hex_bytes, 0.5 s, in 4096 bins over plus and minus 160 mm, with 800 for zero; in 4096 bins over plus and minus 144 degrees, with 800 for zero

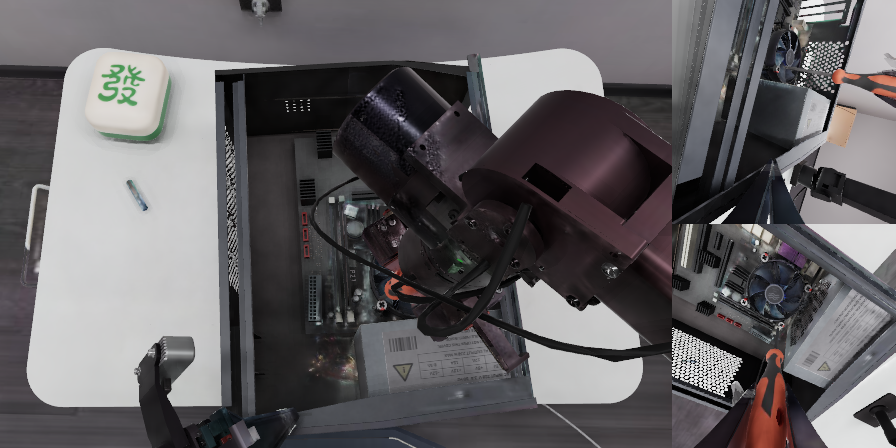R 65 465 83, -10 100 2, 55 7 -83, 22. L -37 526 -27, 73 55 41, 47 -84 28, 0. Camera 706, 1 96 27, 100 -1 0

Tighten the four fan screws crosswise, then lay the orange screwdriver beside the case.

9366C280C7FA8064FDFFF8007F6802804801802FFF
